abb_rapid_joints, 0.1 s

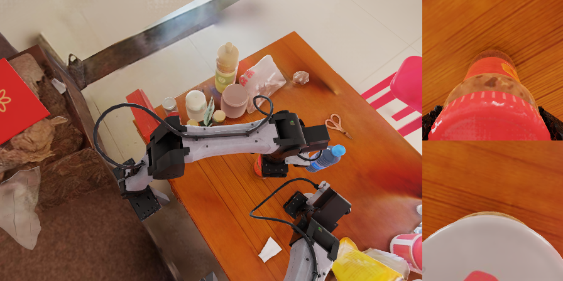R joints 14 103 70 -31 0 -1, 411 -128 67, 42 10 -90, 24 -97 1, 64. L joints -26 124 116 -77 1 8, 393 36 118, 7 -5 -100, -56 -83 0, 69. Camera 152 -1 796, 19 27 -94, 82 -57 0
T_ROB_R: MoveAbsJ [14.0,103.1,70.1,-31.0,0.2,-0.6], vmax, fine, tool0;
T_ROB_R: g_MoveTo 63.7;
T_ROB_L: MoveAbsJ [-26.1,123.6,116.2,-77.3,1.2,7.8], vmax, fine, tool0;
T_ROB_L: g_MoveTo 68.6;

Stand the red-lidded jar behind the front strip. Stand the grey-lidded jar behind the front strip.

T_ROB_R: MoveAbsJ [13.6,100.6,69.5,-31.7,-0.7,-0.5], vmax, fine, tool0;
T_ROB_R: g_MoveTo 48.6;
T_ROB_L: MoveAbsJ [-26.9,123.4,115.8,-76.0,0.9,6.6], vmax, fine, tool0;
T_ROB_L: g_MoveTo 52.7;
